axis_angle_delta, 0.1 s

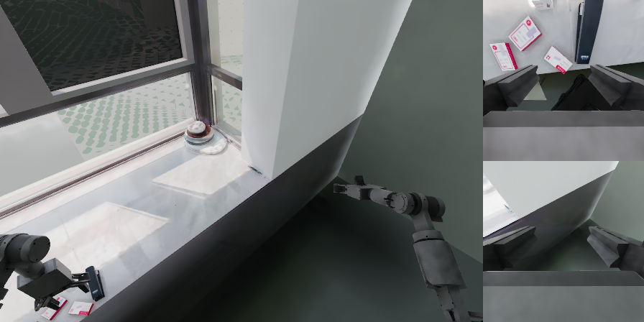R 753 -454 237, 76 0 -65, 2 -100 3, 74. L 361 551 106, -1 -1 -100, 58 -81 0, 74. Base. Camera 105 -2 970, 74 -1 -68, 0 -100 1

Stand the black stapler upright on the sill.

right position: 0.0 0.0 0.0; rotation: 0.27 -0.72 -0.64 0.1
left position: 0.0 0.0 0.0; rotation: 0.19 0.75 -0.63 0.1
base: 1.0 0.3 -1.0
